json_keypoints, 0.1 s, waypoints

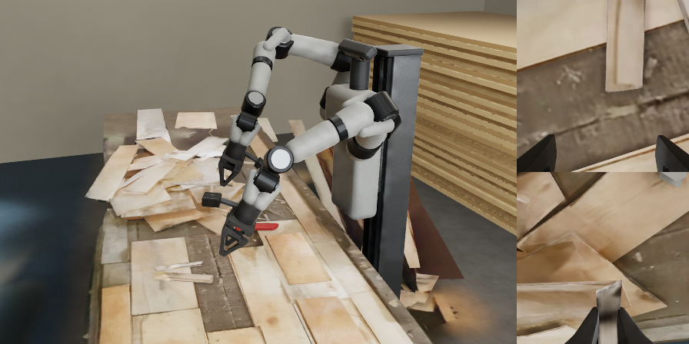R 434 17 133, 31 -15 -94, 43 90 0, 10. L 539 371 107, 45 -22 -87, -43 -90 0, 53. Camera 919 1637 781, -32 -88 -34, -94 34 0
{"right": {"points": [396.0, 34.6, 245.2, 427.1, 3.4, 132.6, 440.0, 30.2, 132.7]}, "left": {"points": [484.9, 397.0, 211.0, 523.0, 338.2, 107.0, 554.5, 403.8, 107.0]}}

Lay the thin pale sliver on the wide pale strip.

{"right": {"points": [430.7, 58.5, 232.7, 468.8, 40.1, 120.0, 473.2, 59.6, 120.1]}, "left": {"points": [485.1, 397.2, 211.5, 522.7, 338.1, 107.3, 554.5, 404.5, 107.1]}}
